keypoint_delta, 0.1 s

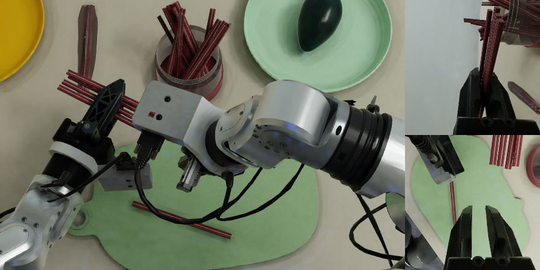R -26 716 248, -39 90 16, 38 0 93, 14. L -110 729 337, 45 2 89, -1 100 -1, 5. Camera 833, -2 93 36, 100 2 0

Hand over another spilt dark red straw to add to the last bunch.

R475482542504501512504501502 L500500500500495500500505500
